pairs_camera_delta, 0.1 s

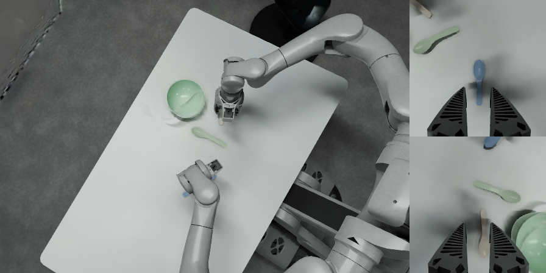R 87 -98 1361, 0 27 96, -100 -10 2, 64. L -28 179 1301, 0 20 98, 58 80 -16, 65. Camera 1366, 0 -20 -98

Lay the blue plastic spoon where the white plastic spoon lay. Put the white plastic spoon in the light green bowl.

R: position x=-5 y=-8 z=+4 rotation rx=+1.4 ry=+0.2 rz=-0.6 grip=+1 | L: position x=+0 y=+0 z=+0 rotation rx=+0.0 ry=+0.0 rz=+0.1 grip=+1
